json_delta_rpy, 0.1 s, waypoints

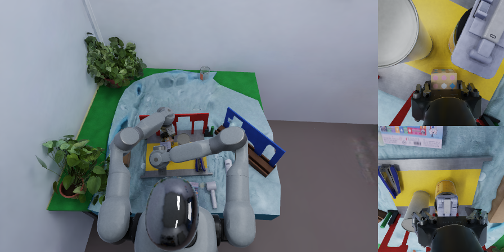R 457 106 188, 50 4 -86, -7 100 0, 88. L 623 109 44, 0 0 -100, -50 87 0, 56. Camera -132 -40 1397, 55 1 -84, 2 -100 1

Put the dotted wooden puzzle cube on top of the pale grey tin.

{"right": {"position": {"x": 0.4, "y": -0.8, "z": 0.2}, "rotation": {"roll": 0.6, "pitch": -0.2, "yaw": 0.3}}, "left": {"position": {"x": -0.3, "y": -1.5, "z": 11.3}, "rotation": {"roll": -0.1, "pitch": -0.3, "yaw": 0.1}, "grip": 0.15}}
